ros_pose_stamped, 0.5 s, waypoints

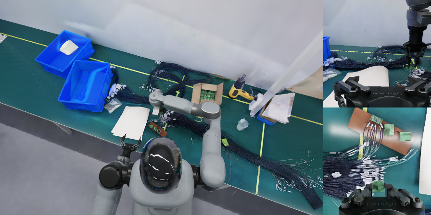R 514 23 75, 11 -8 -99, 20 98 -6, 24. L 306 208 168, 95 -18 -24, -18 -98 1, 102. Camera -119 -12 1398, 46 2 -89, 3 -100 -1
right_pose: {position: {x: 0.5136, y: 0.0235, z: 0.0746}, orientation: {x: 0.098, y: 0.993, z: -0.034, w: 0.061}}
right_gripper: {position: 0.0240}
left_pose: {position: {x: 0.3056, y: 0.2082, z: 0.1684}, orientation: {x: 0.785, y: -0.068, z: 0.613, w: 0.059}}
left_gripper: {position: 0.1018}

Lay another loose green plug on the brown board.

right_pose: {position: {x: 0.4662, y: 0.0939, z: 0.0828}, orientation: {x: 0.062, y: 0.996, z: 0.008, w: 0.062}}
right_gripper: {position: 0.0129}
